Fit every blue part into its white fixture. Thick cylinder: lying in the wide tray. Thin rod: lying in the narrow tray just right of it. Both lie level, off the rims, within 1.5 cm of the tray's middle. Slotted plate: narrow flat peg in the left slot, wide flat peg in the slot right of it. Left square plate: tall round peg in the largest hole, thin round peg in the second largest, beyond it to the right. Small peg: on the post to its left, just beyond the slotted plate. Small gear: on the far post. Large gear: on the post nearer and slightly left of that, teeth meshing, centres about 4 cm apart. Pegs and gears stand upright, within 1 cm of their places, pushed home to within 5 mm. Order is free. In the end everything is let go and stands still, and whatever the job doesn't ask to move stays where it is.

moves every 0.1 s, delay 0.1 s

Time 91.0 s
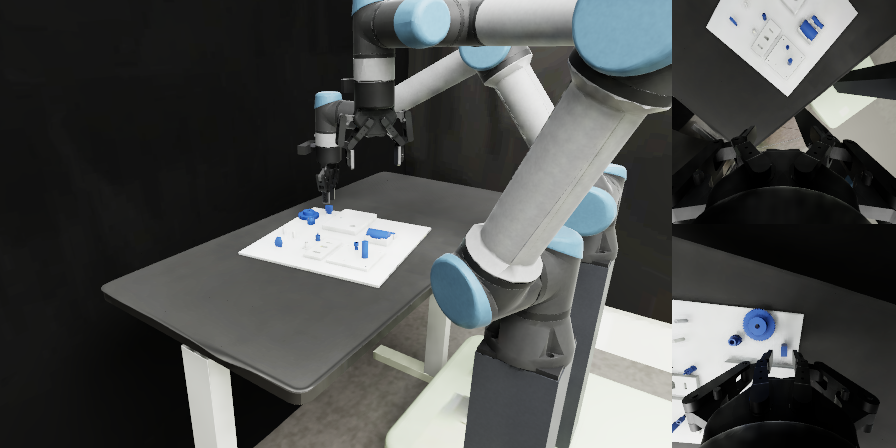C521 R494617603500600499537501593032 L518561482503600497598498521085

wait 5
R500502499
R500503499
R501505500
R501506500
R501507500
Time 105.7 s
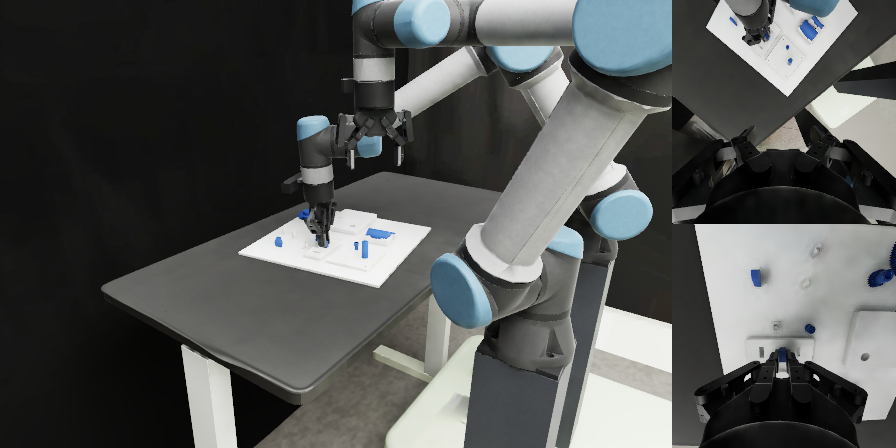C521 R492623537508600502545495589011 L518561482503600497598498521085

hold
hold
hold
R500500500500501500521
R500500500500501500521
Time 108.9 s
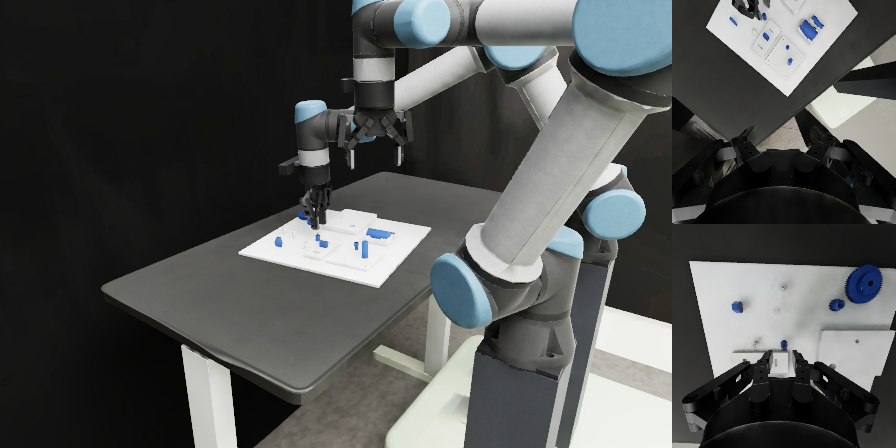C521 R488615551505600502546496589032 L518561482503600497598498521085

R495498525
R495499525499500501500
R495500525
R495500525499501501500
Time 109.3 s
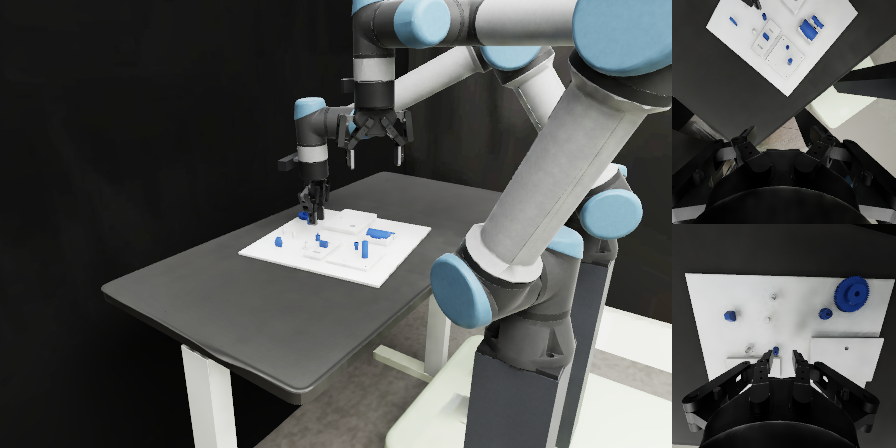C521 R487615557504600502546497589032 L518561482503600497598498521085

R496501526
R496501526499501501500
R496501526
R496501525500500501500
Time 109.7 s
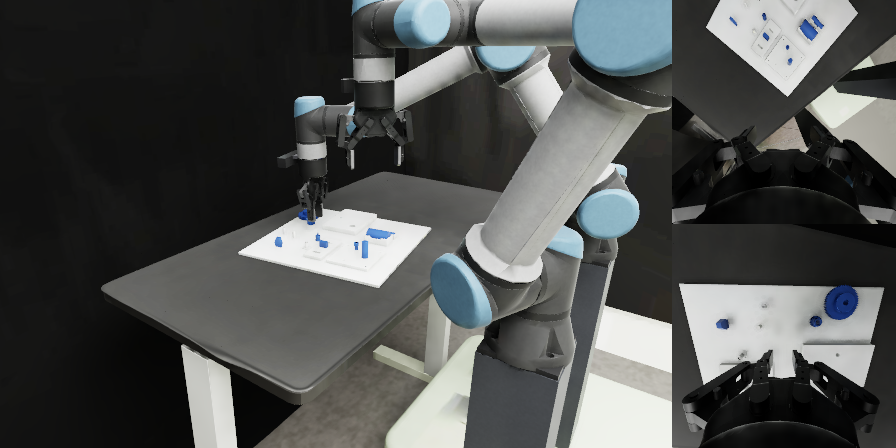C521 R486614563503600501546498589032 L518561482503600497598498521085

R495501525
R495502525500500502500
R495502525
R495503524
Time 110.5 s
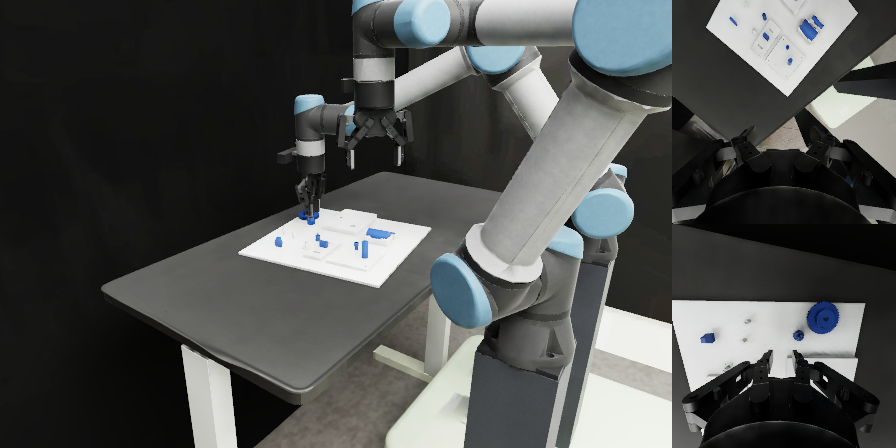C521 R483615573501600501546499589032 L518561482503600497598498521085

R498502515
R499502512
R499503511
R499504510
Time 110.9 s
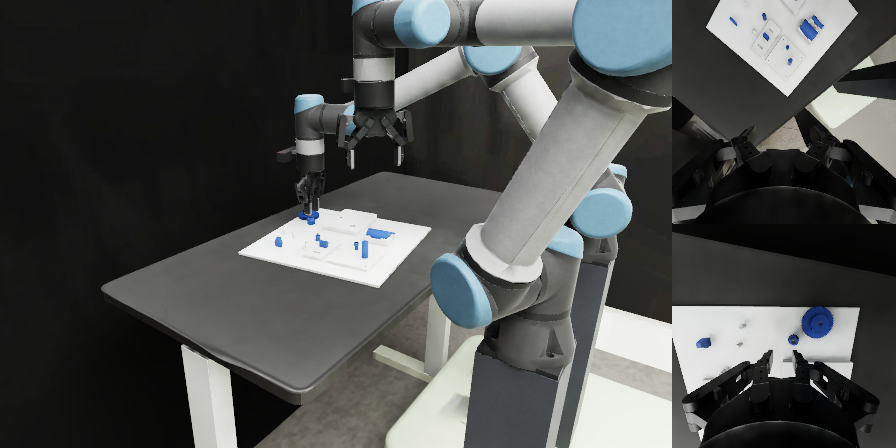C521 R483615576500600500546500589032 L518561482503600497598498521085

R498504510
R498504509
R499504509
R499504508
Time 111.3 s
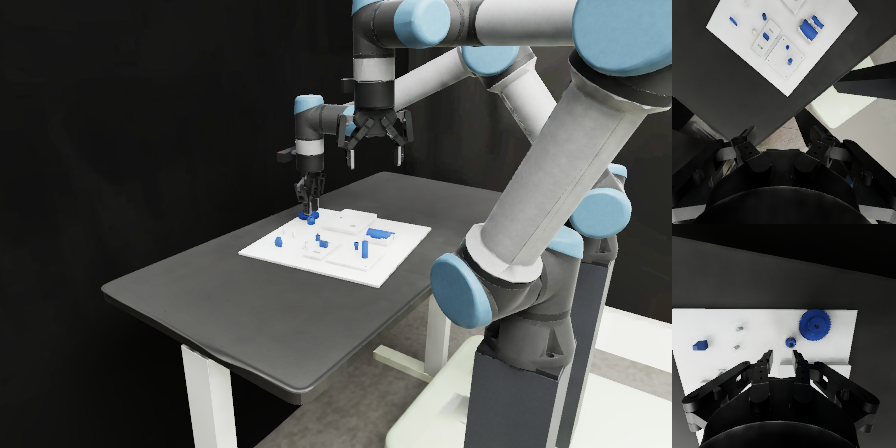C521 R482616578500600500546500589032 L518561482503600497598498521085

R499504508
R499504507
R499503507
R500503506
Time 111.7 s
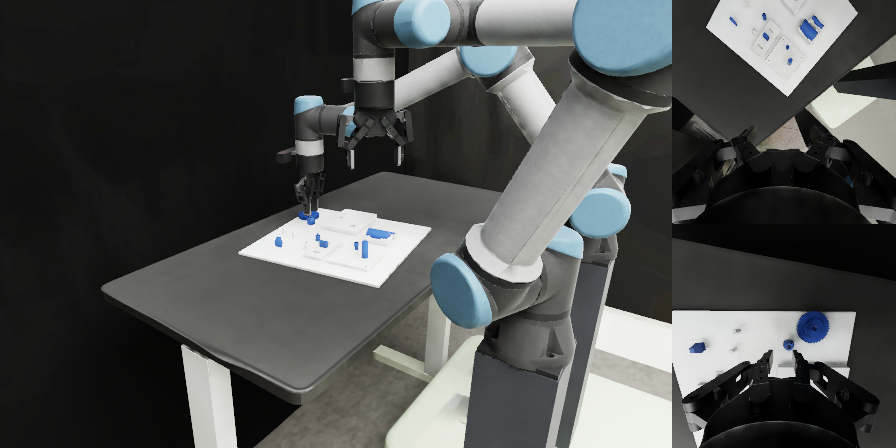C521 R482616579500600500546500589032 L518561482503600497598498521085

R500503506
R500503506
R499503506
R499503506
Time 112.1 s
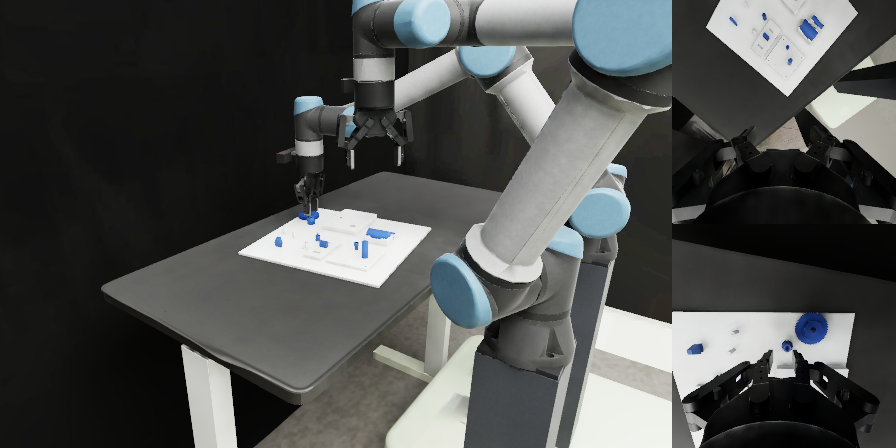C521 R482617580500600500546500589032 L518561482503600497598498521085

R499503506
R500503506
R500503506
R500503506
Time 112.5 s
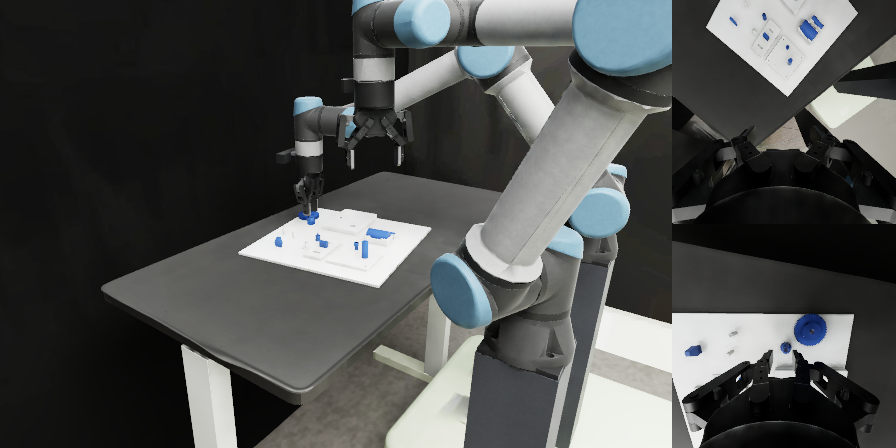C521 R482617581500600500546500589032 L518561482503600497598498521085

R500503505
R500502504
R500502503
R500501503
R500501503
R500501502
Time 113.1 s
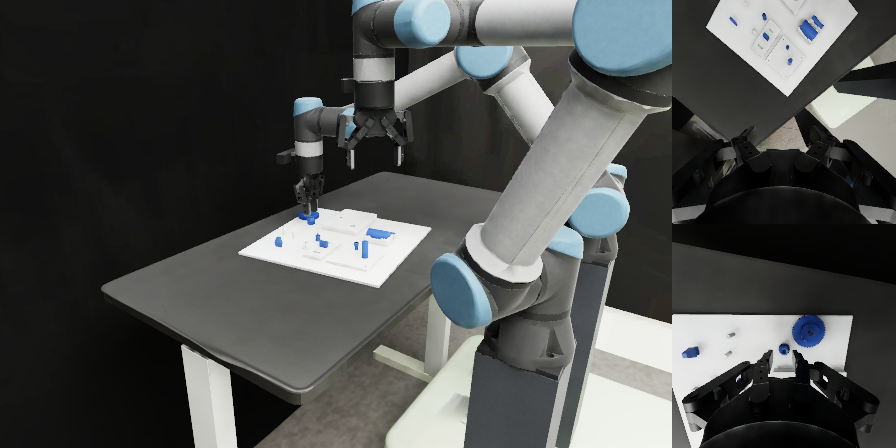C521 R482618582500600500547500588032 L518561482503600497598498521085

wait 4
R500501499
R500503499
R501505499
R501506499
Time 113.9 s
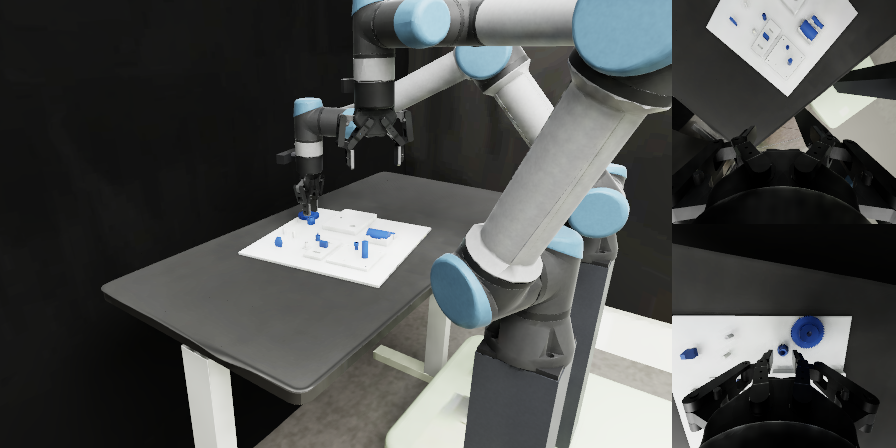C521 R481618582500600500547500588032 L518561482503600497598498521085

R502506499
R502506499
R502506499
R502506499
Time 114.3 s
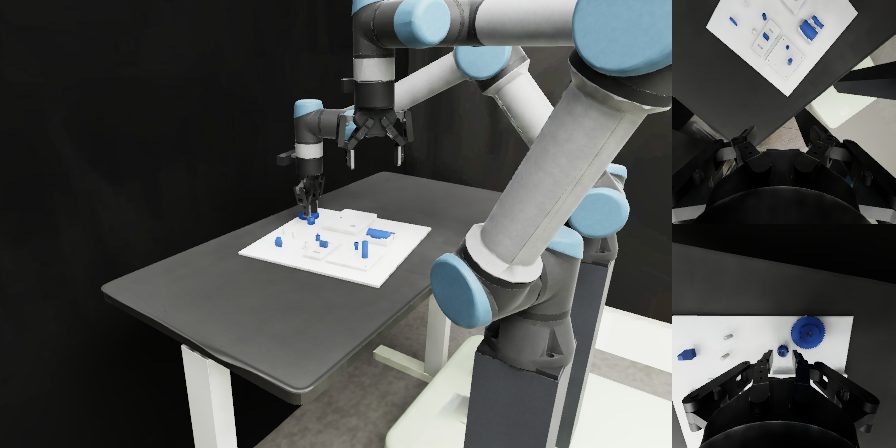C521 R482619582500600500547500588032 L518561482503600497598498521085

R501506500
R501505500
R501505500
R501505500
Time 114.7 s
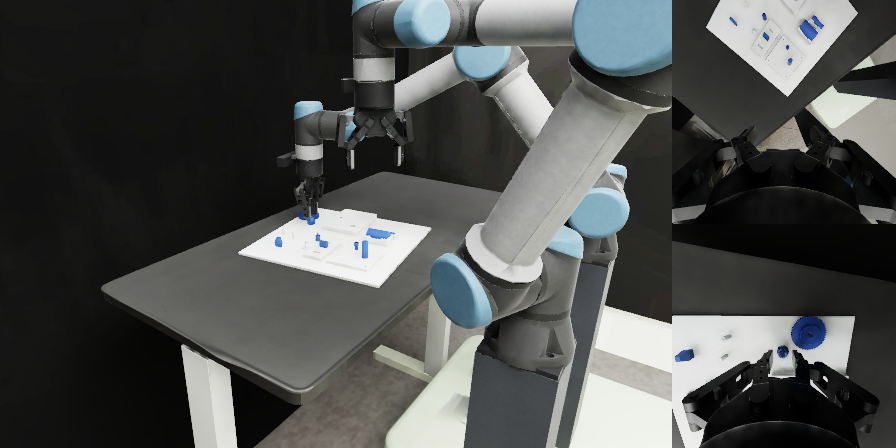C521 R482620582500600500547500588032 L518561482503600497598498521085

R502506499
R502506499
R502506499
R502506499
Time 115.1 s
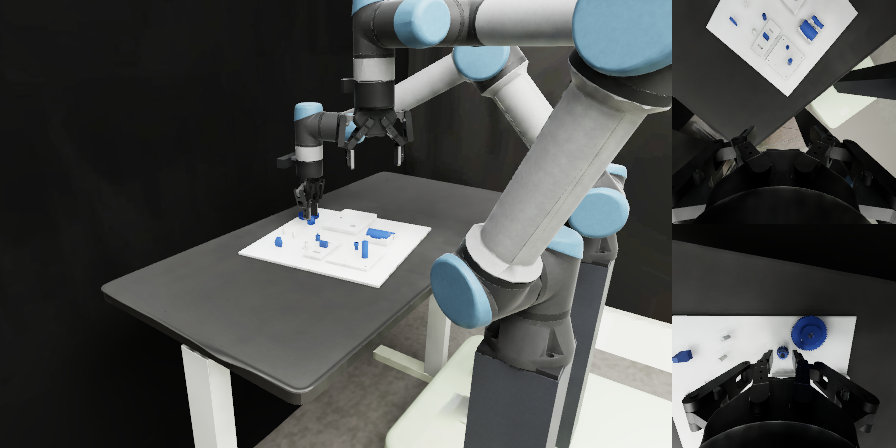C521 R482621582500600500547500588032 L518561482503600497598498521085

R501505499
R501504500
R501503500
R501502499
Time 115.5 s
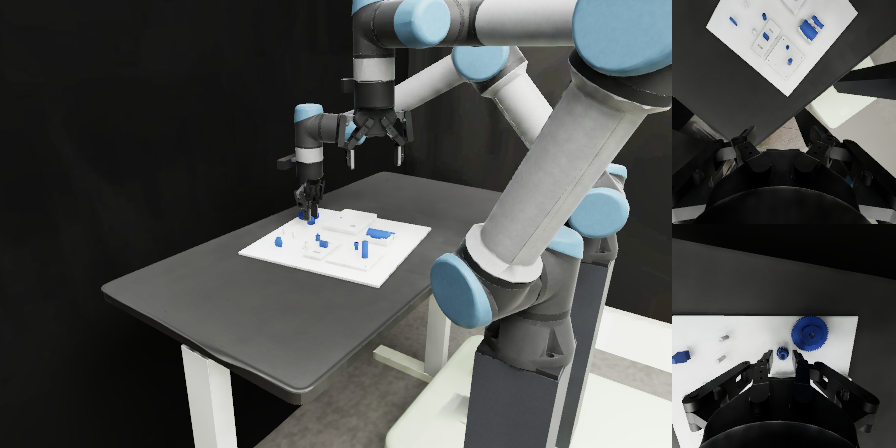C521 R482622582500600500547500588032 L518561482503600497598498521085

R501502499
hold
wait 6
R500499500500500500468
R500499500500500500468
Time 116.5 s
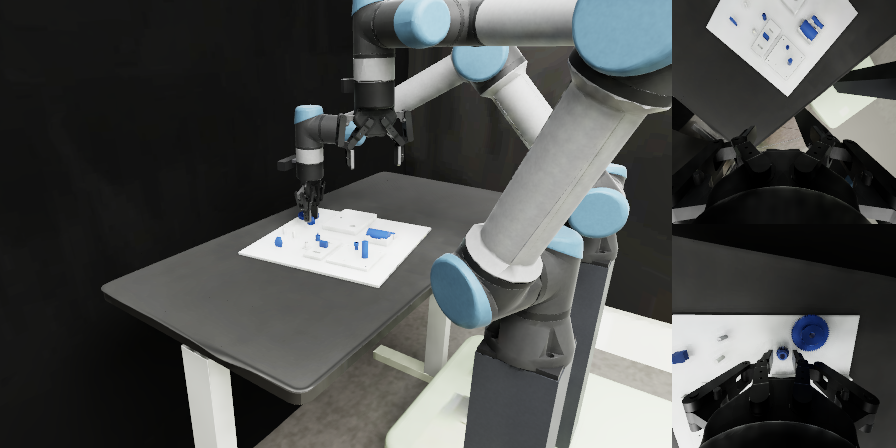C521 R482623582500600500547500588032 L518561482503600497598498521085

R500499500500500500468
hold
R500499500500500500479
R500499500500500500486
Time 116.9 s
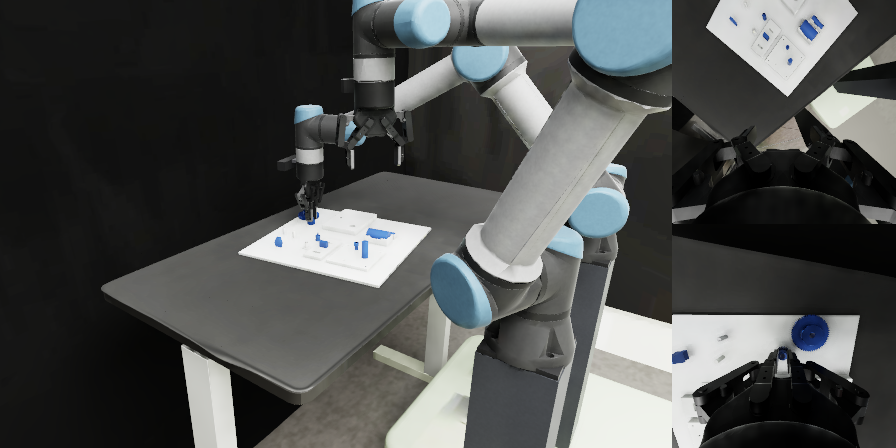C521 R482623582500600500547500588014 L518561482503600497598498521085

R500499500500500500486
R500499500500500500486
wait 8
R497495498
R494491495
R492486492
R491485491
R489486488
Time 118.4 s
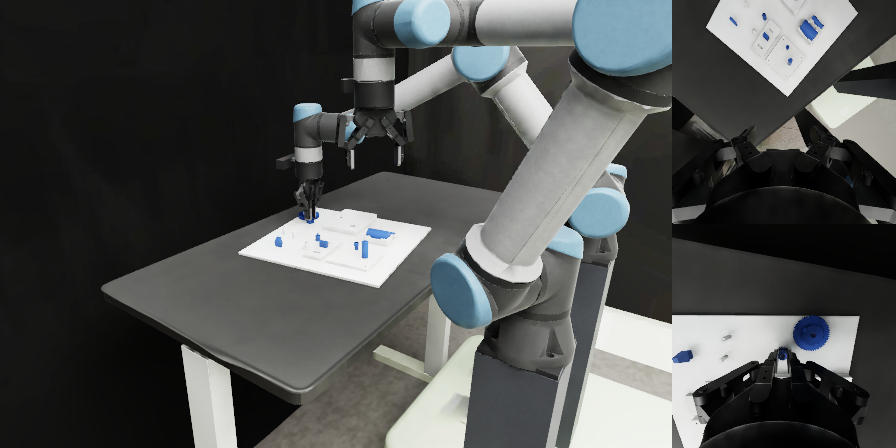C521 R481621581500600500547500588014 L518561482503600497598498521085

R487488486
R486490484
R485491483
R484494482
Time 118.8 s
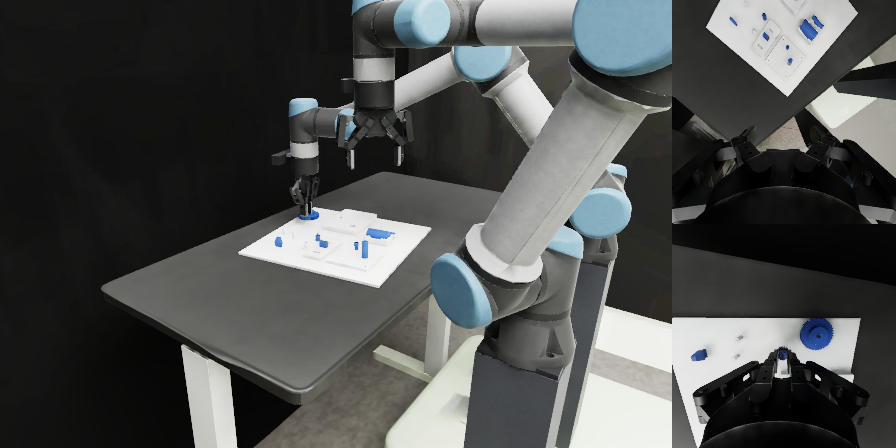C521 R478617578500600500547500588014 L518561482503600497598498521085

R484495482
R487497485
R487499485
R488500485
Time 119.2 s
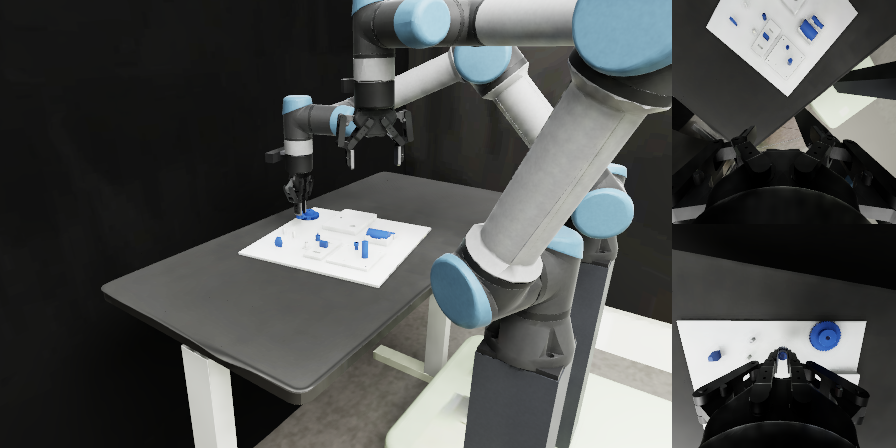C521 R474615574500600500547500588014 L518561482503600497598498521085

R487501485
R487502485
R488502486
R489503487
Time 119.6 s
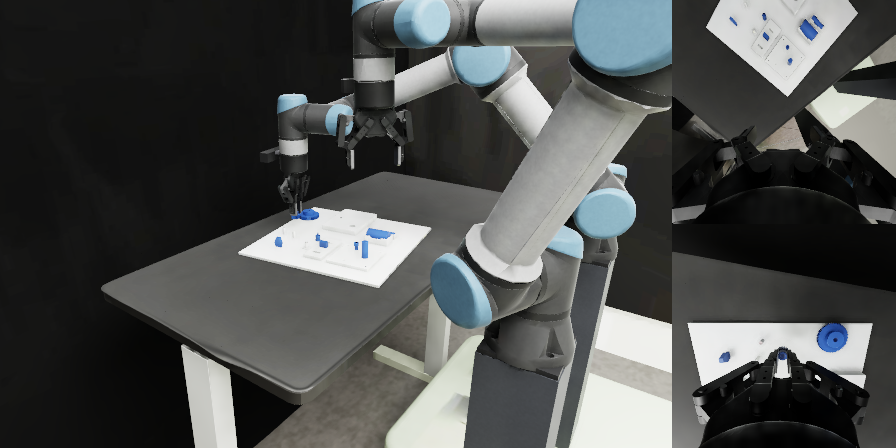C521 R471614571500600500547500588014 L518561482503600497598498521085

R490503488
R491503489
R492503490
R493503492
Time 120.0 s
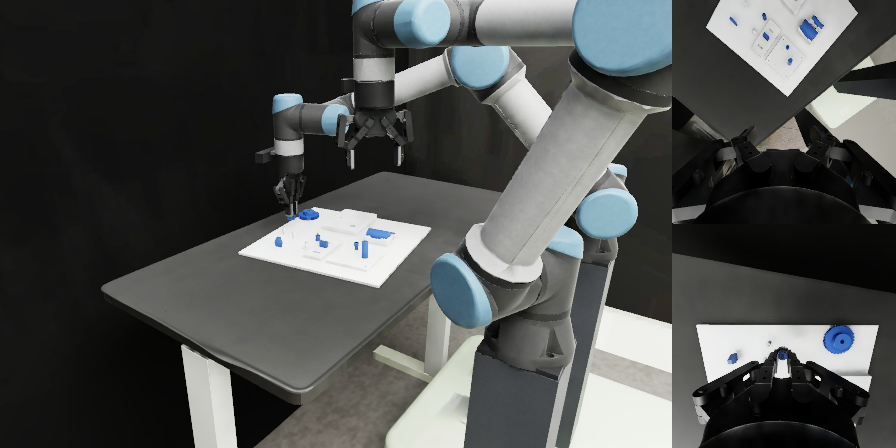C521 R469614568500600500547500588014 L518561482503600497598498521085

R494505492
R495506493
R495507494
R495508494
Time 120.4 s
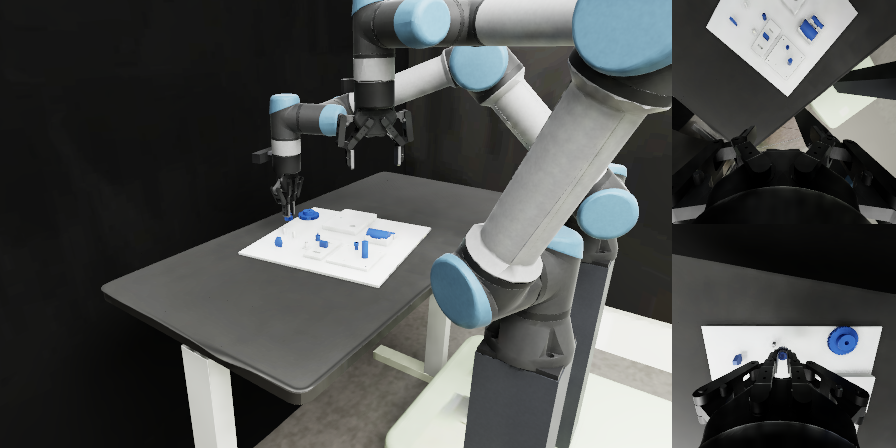C521 R467614567500600500547500588014 L518561482503600497598498521085

R496508495
R496508495
R497507495
R497507495
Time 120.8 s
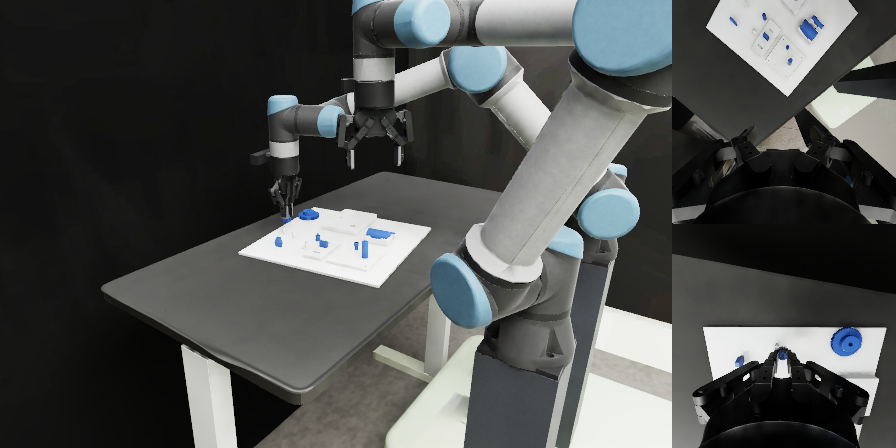C521 R466614566500600500547500588014 L518561482503600497598498521085

R497507496
R497507496
R498507496
R498507496
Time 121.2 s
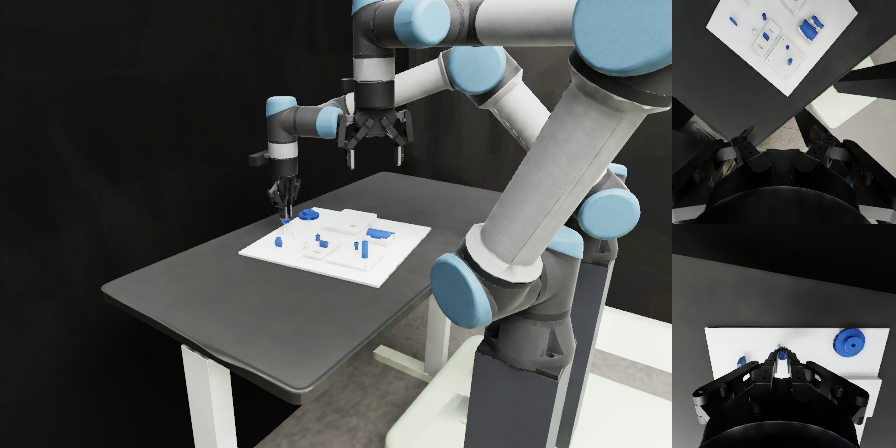C521 R465615565500600500547500588014 L518561482503600497598498521085

R498506496
R498506496
R497506497
R497507497
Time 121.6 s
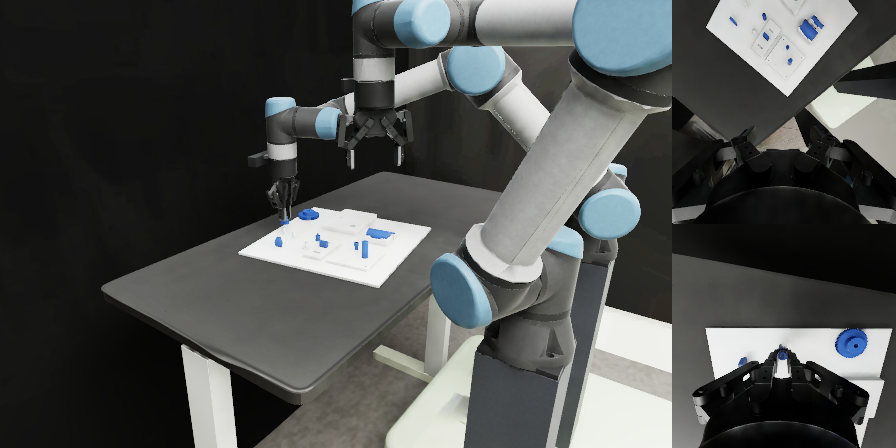C521 R465615564500600500547500588014 L518561482503600497598498521085

R498507497
R498507497
R499506497
R499505498
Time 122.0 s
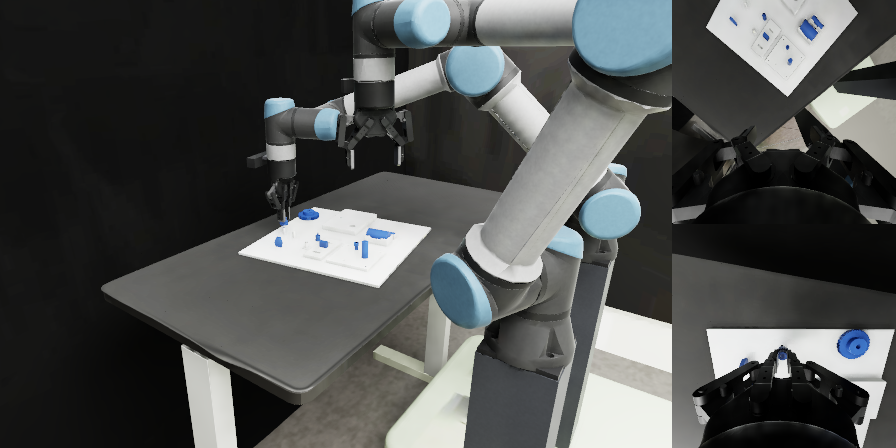C521 R464616564500600500547500588014 L518561482503600497598498521085

R500505498
R500505499
R500505499
R500504499
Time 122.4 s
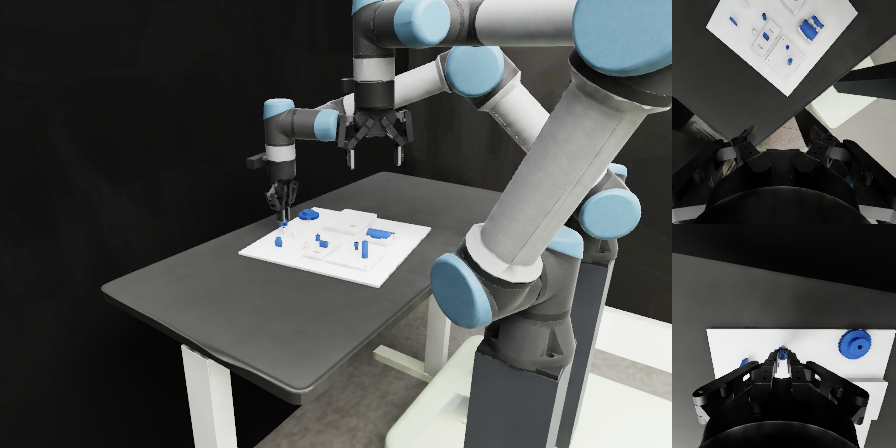C521 R464616563500600500547500588014 L518561482503600497598498521085

R500502500
hold
hold
hold
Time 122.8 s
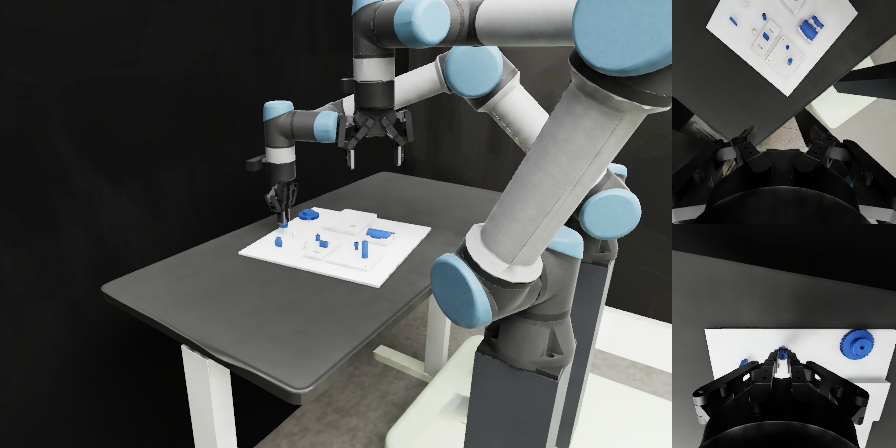C521 R464617563500600500547500588014 L518561482503600497598498521085

hold
R500499500
R501500500
hold
R502501499
R502501499
R501502499
R501502500
hold
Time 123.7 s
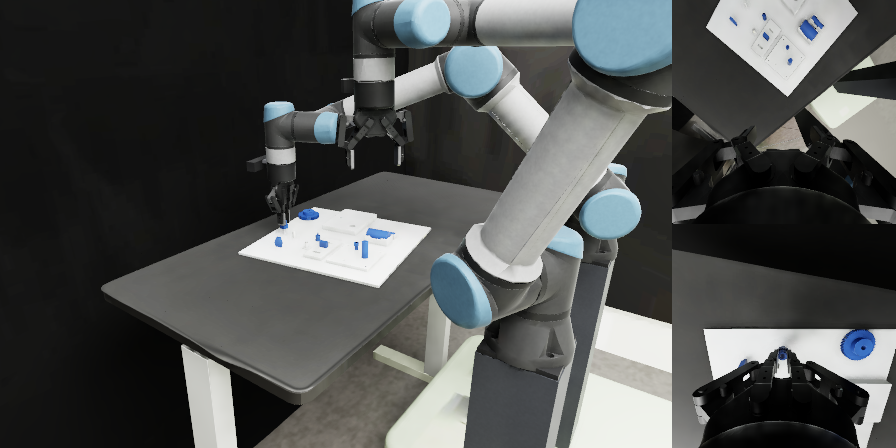C521 R464618563500600500547500588014 L518561482503600497598498521085

R501502500
R501503500
R501504500
R501504500
R501504500
R501503500
R501503500
R501503500
R501502500
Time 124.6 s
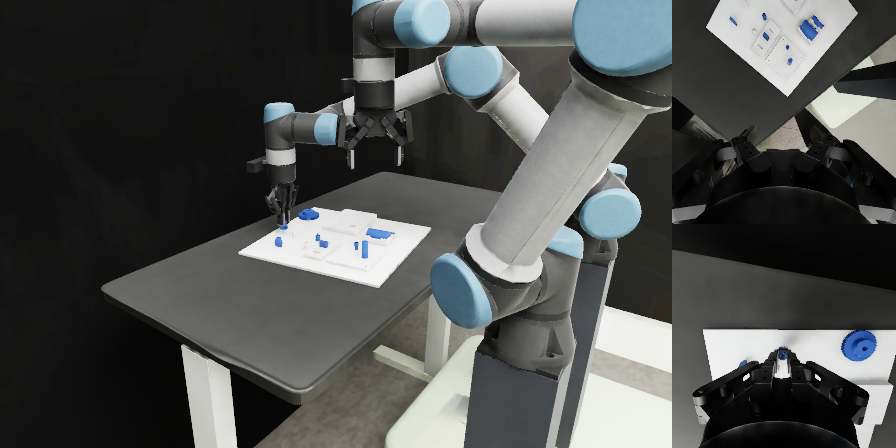C521 R464619563500600500547500588014 L518561482503600497598498521085

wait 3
R500502500
R500503500
R500503500
R500503500
R500503500
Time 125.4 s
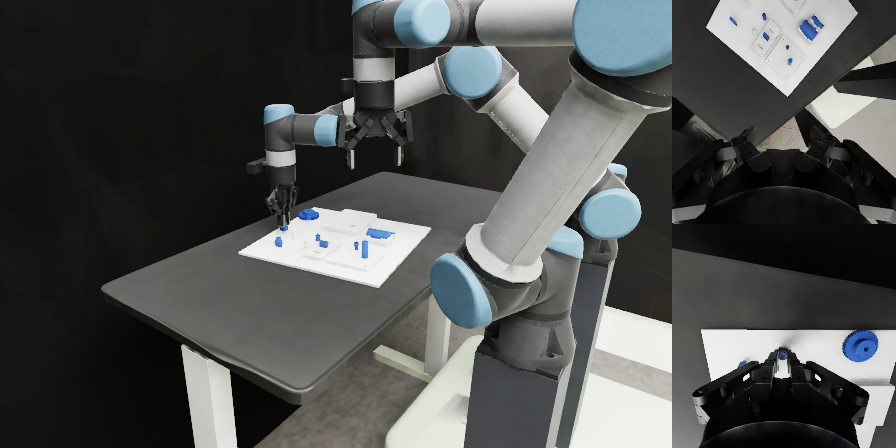C521 R464620563500600500547500588014 L518561482503600497598498521085

R500504500
R500504500
R500504500
R500503500
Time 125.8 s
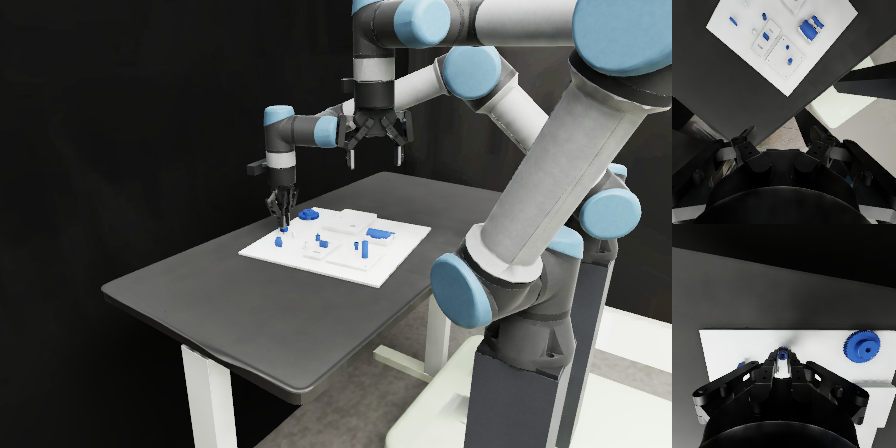C521 R464621563500600500547500588014 L518561482503600497598498521085

R500503500
R500503500
R500503500
R500504500
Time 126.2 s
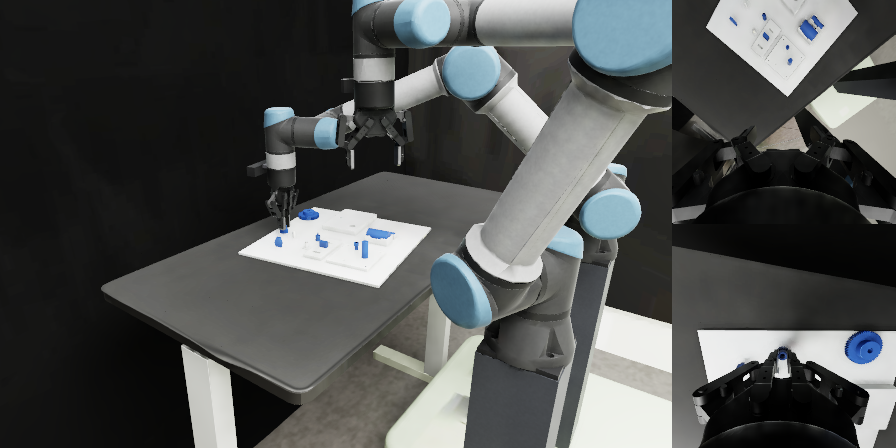C521 R464622563500600500547500588014 L518561482503600497598498521085

R500504500
R500504500
R500502500
hold
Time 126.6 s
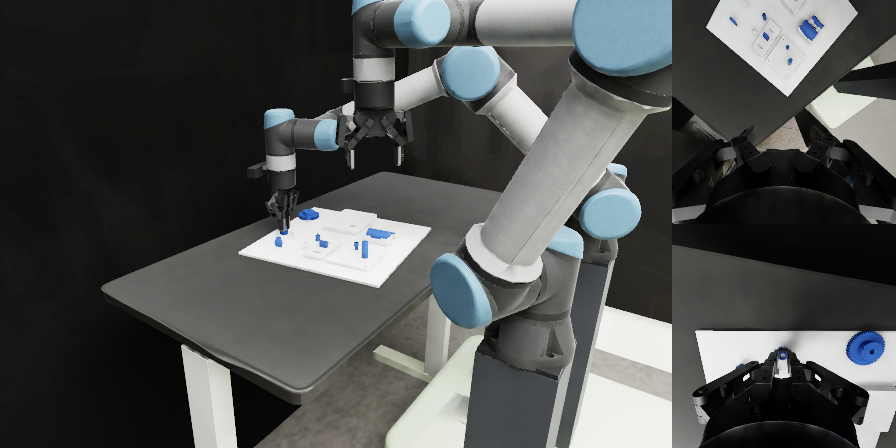C521 R464623563500600500547500588014 L518561482503600497598498521085

hold
hold
R500500500500500500536
R500500500500500500536
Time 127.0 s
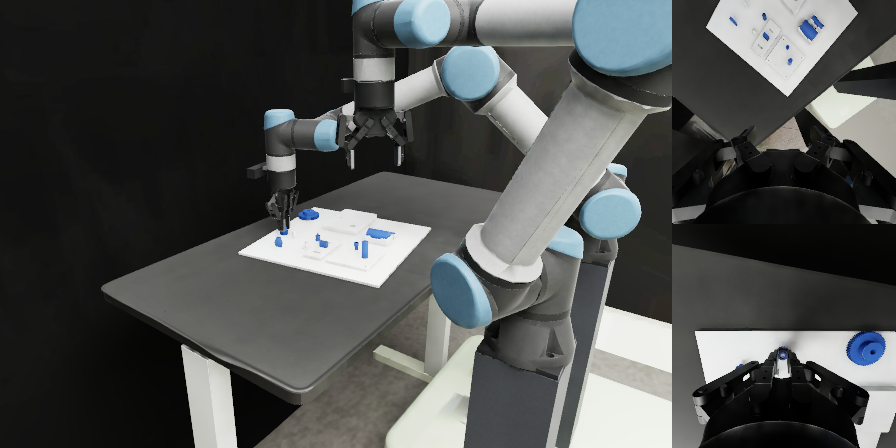C521 R464623563500600500547500588014 L518561482503600497598498521085

R500500500500500500536
R500500500500500500536
R500500500500500500530
R500500500500500500514
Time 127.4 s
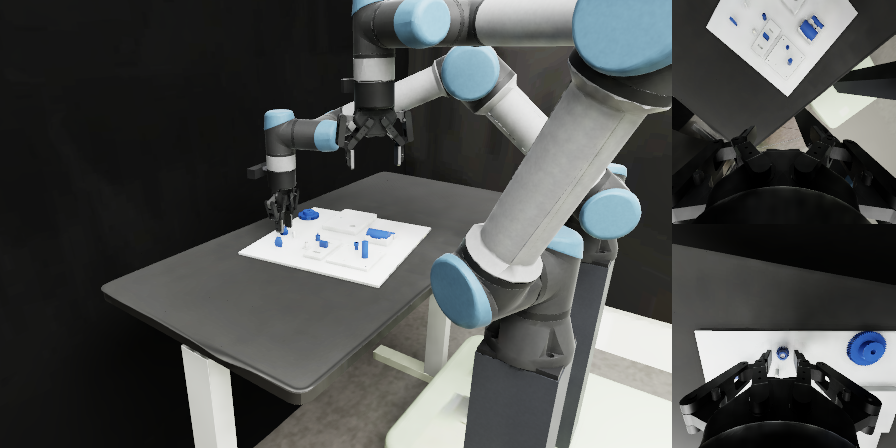C521 R464623563500600500547500588043 L518561482503600497598498521085

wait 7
R501494503
R503489506
R504484509
R504482510
R506483514
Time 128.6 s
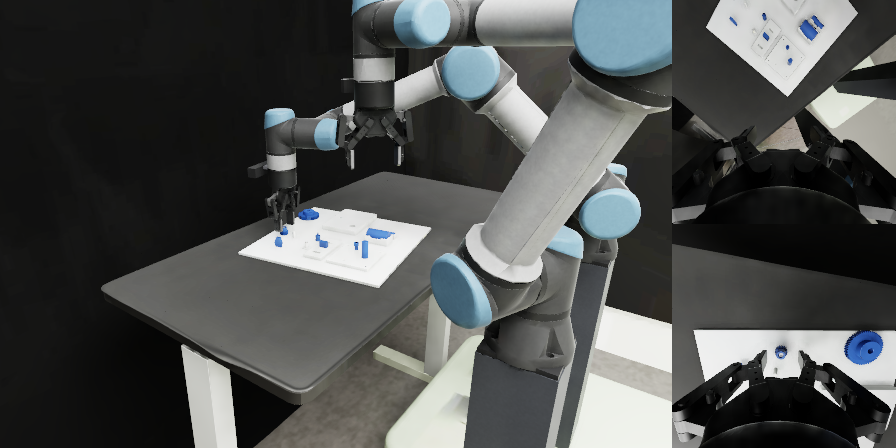C521 R465622564501600500547500588050 L518561482503600497598498521085

R507485517
R508487520
R509489522
R509490523
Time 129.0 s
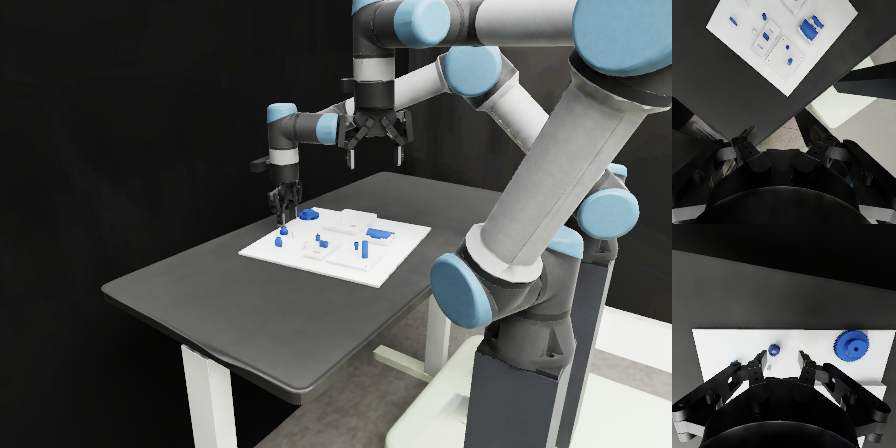C521 R466619567501600500547500588050 L518561482503600497598498521085

R510490523
R508491520
R508492520
R508492520
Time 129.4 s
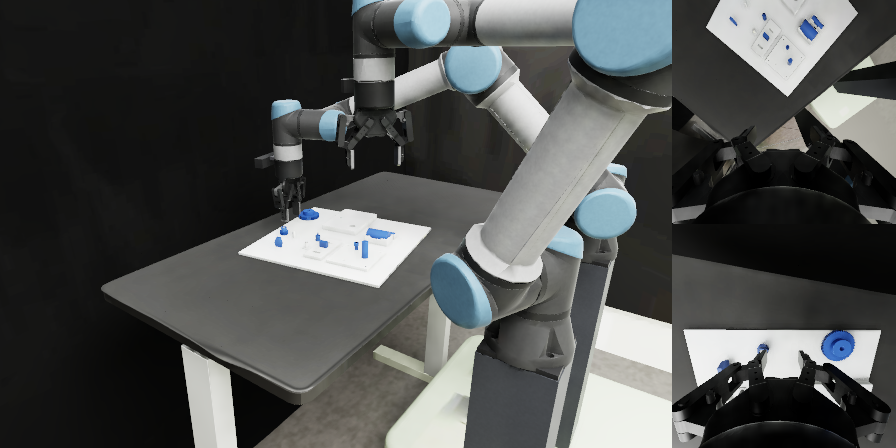C521 R469618572501600500547500588050 L518561482503600497598498521085

R509493521
R509493523
R510493523
R509493524
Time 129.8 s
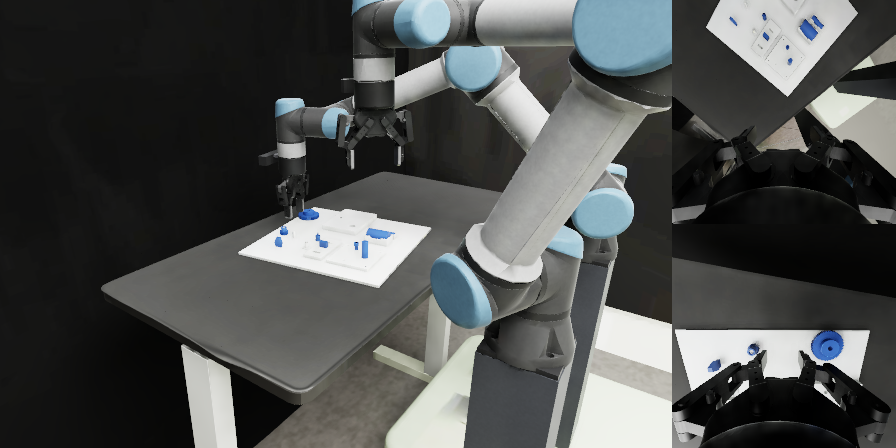C521 R471617578501600499547500588050 L518561482503600497598498521085

R509494523
R509494523
R509495522
R508495522
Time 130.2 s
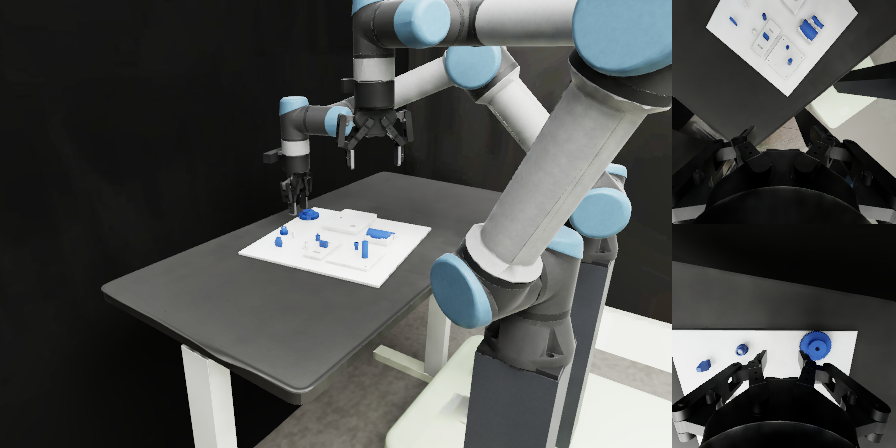C521 R473617582501600499547500588050 L518561482503600497598498521085

R508496521
R507496520
R506496518
R506496516
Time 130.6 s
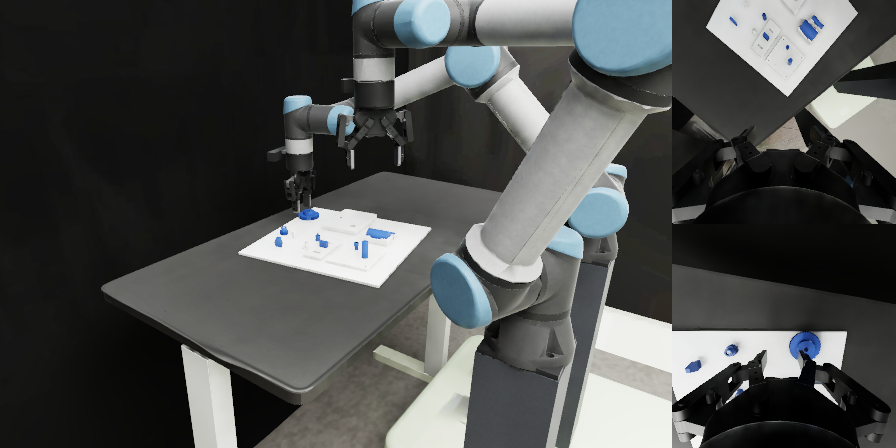C521 R475617587501600499547500588050 L518561482503600497598498521085

R505496515
R505496514
R504495511
R503496510
